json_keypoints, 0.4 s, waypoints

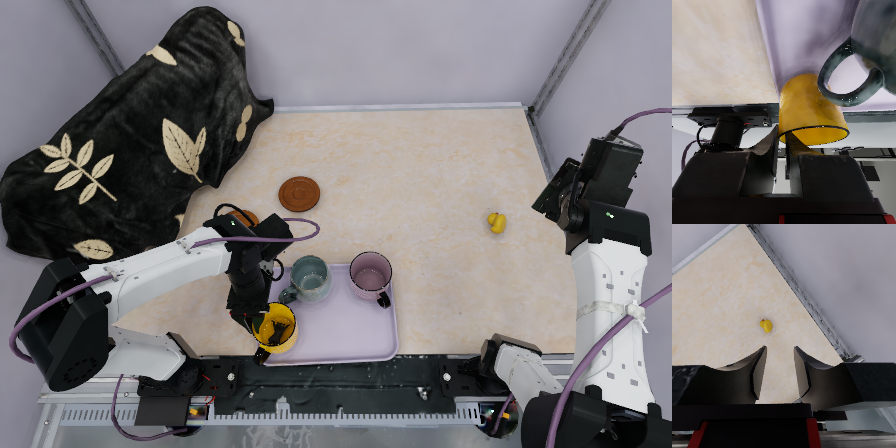R 266 -414 240, 65 -41 -64, -56 -82 -5, 43. L 90 167 80, -17 1 -98, -6 -100 0, 9. Camera -113 -17 855, 49 2 -87, 0 -100 -2
{"right": {"points": [187.8, -365.1, 316.8, 283.9, -387.7, 241.5, 248.1, -440.1, 238.3]}, "left": {"points": [111.3, 165.8, 198.2, 89.5, 152.8, 80.0, 91.2, 181.6, 80.1]}}

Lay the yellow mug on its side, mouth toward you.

{"right": {"points": [187.9, -365.1, 316.8, 284.1, -387.4, 241.5, 247.9, -440.4, 238.4]}, "left": {"points": [106.1, 169.6, 265.5, 90.2, 166.3, 146.2, 92.5, 186.1, 147.0]}}
